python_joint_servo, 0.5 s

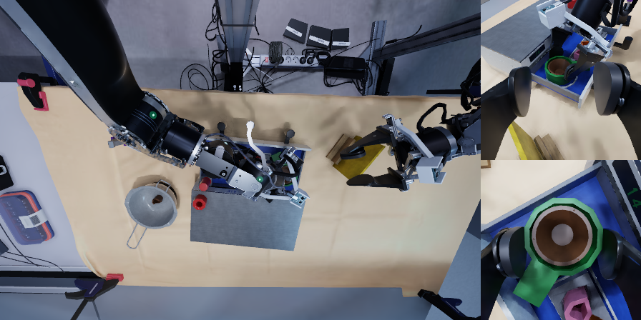R joints 44 2 -69 70 42 -4 -51, 356 112 61, 33 48 -81, 83 -56 0, 66. L joints -24 -72 56 78 -31 -46 -45, 297 221 171, 42 -90 -14, -91 -42 -1, 59. Camera 148 1 553, 32 -2 -95, 0 100 -2
right.servo_j([0.768, 0.031, -1.204, 1.230, 0.728, -0.077, -0.891])
right.gripper.move(0.066)
left.servo_j([-0.411, -1.262, 0.981, 1.368, -0.539, -0.796, -0.783])
left.gripper.move(0.059)

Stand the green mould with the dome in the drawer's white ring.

right.servo_j([0.760, 0.032, -1.204, 1.253, 0.723, -0.090, -0.923])
right.gripper.move(0.050)
